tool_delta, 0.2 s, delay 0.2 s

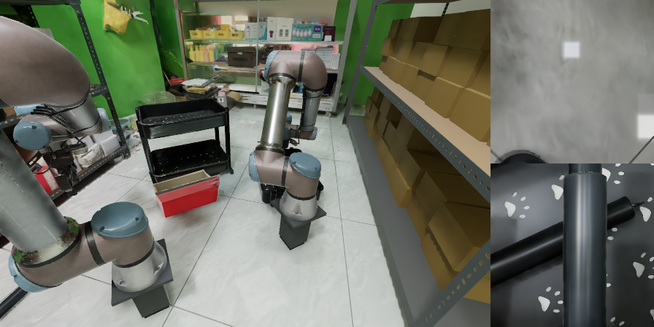R 238 750 1223, 0 100 -1, 26 0 97, 28. L -637 514 643, 1 100 0, 44 0 -90, 87. Camera 835, 0 53 85, 100 0 0

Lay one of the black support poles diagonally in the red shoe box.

R500499466500500500472 L500500500500500500501
